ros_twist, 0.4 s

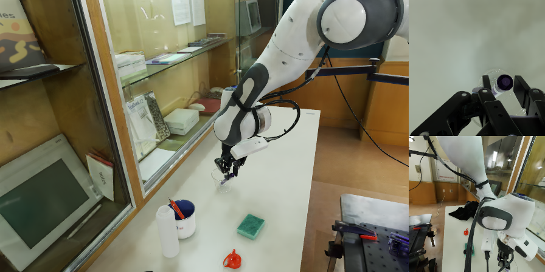R 566 -277 93, 5 -4 -100, 61 80 0, 34. Camera 329 512 674, 35 -82 -45, -93 -36 -6

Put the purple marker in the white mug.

twist: {linear: {x: -0.001, y: 0.001, z: -0.001}, angular: {x: 0.00, y: 0.00, z: 0.00}}
gripper: {position: 0.034}
